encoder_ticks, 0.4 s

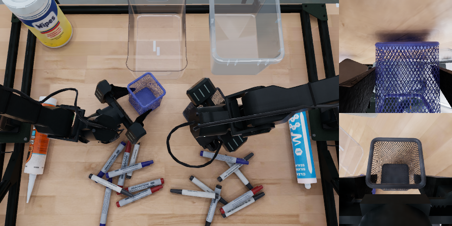R joints 8 101 69 -44 18 -33, 4 -91 85, 25 28 -93, -73 -57 -37, 75. L joints -8 102 28 36 -41 154, 51 88 48, 54 -70 -47, 79 61 0, 74. Camera -147 8 773, 22 0 -98, -1 -100 0
2140,3192,2832,1552,2249,1669,75,1953,3214,2372,2461,1577,3797,74

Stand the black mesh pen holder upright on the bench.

2225,3361,3000,1270,2422,1437,58,1953,3214,2374,2455,1571,3793,58
